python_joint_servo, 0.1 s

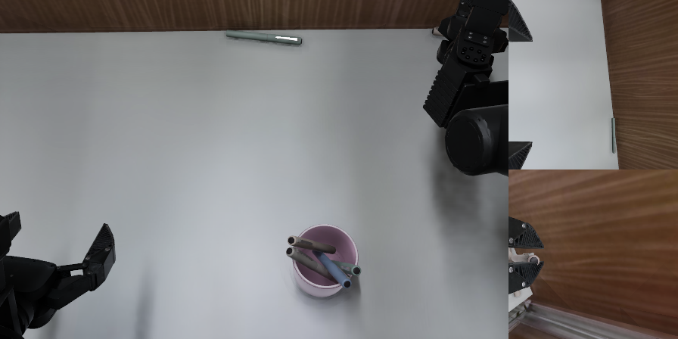R joints -85 -31 132 -66 -128 -28 -41, 724 -343 148, 83 -35 -44, -39 -92 0, 17. L joints 22 18 17 -160 47 80 21, 373 235 204, 80 -9 -60, -13 -99 -2, 108. Camera 167 -25 872, 37 4 -93, 1 -100 -4
right.servo_j([-1.486, -0.537, 2.298, -1.156, -2.240, -0.496, -0.720])
right.gripper.move(0.017)
left.servo_j([0.385, 0.308, 0.300, -2.792, 0.815, 1.393, 0.360])
left.gripper.move(0.108)

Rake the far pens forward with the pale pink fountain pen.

right.servo_j([-1.443, -0.480, 2.280, -1.021, -2.280, -0.451, -0.660])
right.gripper.move(0.000)
